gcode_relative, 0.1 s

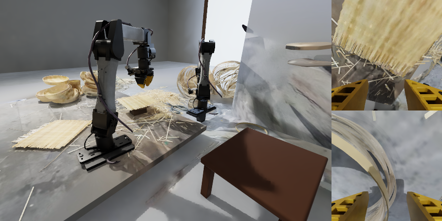R 182 -523 54, -1 0 -100, 63 -78 0, 47. L 163 10 266, 0 0 -100, 44 -90 0, 44. Camera -520 437 458, 70 -59 -40, -65 -76 0

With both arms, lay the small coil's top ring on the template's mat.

T1 G91 G1 X-1.2 Y-1.7 Z1.4 A-0.2 B-0.1 C0.0 S38.9
T2 G91 G1 X0.0 Y0.0 Z0.0 A0.0 B0.0 C0.0 S43.5
